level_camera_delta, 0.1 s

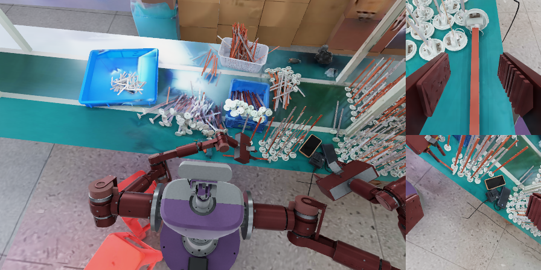R 498 844 303, 4 82 57, 85 -33 42, 92. L 330 1269 550, 75 66 -7, -11 1 -99, 42. Camera 1329, 1 88 47, 100 -2 0

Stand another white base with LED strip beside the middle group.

R500500500500500500500 L501509498500500500493
